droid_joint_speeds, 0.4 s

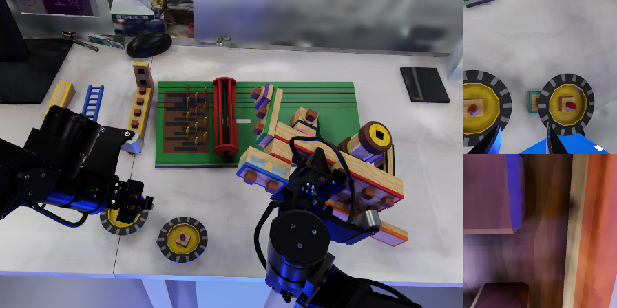R joints 52 84 38 42 64 114, 338 -115 220, 98 -20 -6, 2 35 -94, 31. L joints -20 76 57 -41 15 -10, 292 150 124, 33 -41 -85, -30 -90 32, 32. Camera -1 -2 701, 57 1 -82, 8 -100 4

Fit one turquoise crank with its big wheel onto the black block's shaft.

[0.00, 0.00, 0.01, -0.01, 0.00, 0.00, 1.00, -0.10, -0.15, -0.42, 0.32, -0.57, 0.19, 0.63]
